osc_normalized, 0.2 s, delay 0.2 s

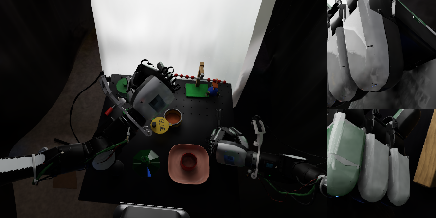R 475 -206 33, 64 8 -76, 14 -99 1, 33, tips 39 101 70, 40 43 76, 24 75 5, 40 72 -8, 55 71 -20. L 517 50 273, 88 7 -47, 32 -82 47, 64, tips 15 -116 83, 16 -28 86, 14 -73 18, 31 -74 7, 48 -74 -3. Camera 138 -16 740, 51 3 -86, 7 -100 1

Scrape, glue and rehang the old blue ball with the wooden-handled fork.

[0.000, 0.001, -0.031, 0.000, 0.000, 0.000, 0.15, 0.000, 0.000, 0.000, 0.000, 0.000, 0.000, 0.000, 0.000, 0.000, 0.000, 0.000, 0.000, 0.000, 0.000, 0.000, 0.000, 0.000, 0.000, 0.000, 0.000, 0.000, -0.46, 0.000, 0.000, 0.000, 0.000, 0.000, 0.000, 0.000, 0.000, 0.000, 0.000, 0.000, 0.000, 0.000, 0.000, 0.000]
